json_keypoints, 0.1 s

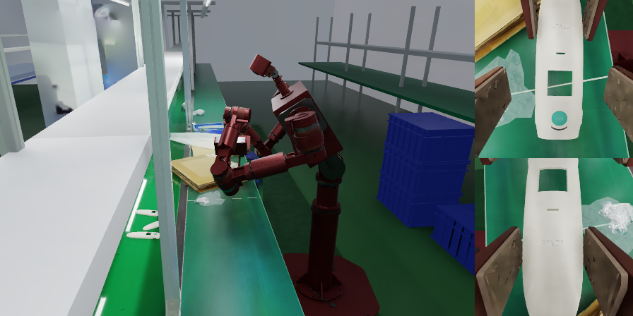R 453 -8 156, 2 67 -75, 100 -3 0, 36. L 457 47 182, -3 -40 -91, -100 0 3, 59. Base. Head 6 60. Camera 330 1570 762, 6 -94 -34, -100 -7 0
{"right": {"points": [450.5, -88.2, 245.3, 424.5, -7.6, 155.8, 480.8, -9.2, 155.7]}, "left": {"points": [460.6, 95.5, 291.8, 417.9, 47.2, 183.2, 496.7, 46.9, 180.9]}, "base": [0.0, 0.0, 0.000], "head": [0.097, 1.052]}

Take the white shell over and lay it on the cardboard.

{"right": {"points": [452.2, -89.2, 243.9, 446.6, -9.0, 154.3, 466.6, -10.2, 154.2]}, "left": {"points": [460.8, 95.6, 291.7, 418.4, 47.2, 183.2, 496.1, 46.8, 180.9]}, "head": [0.099, 1.052]}
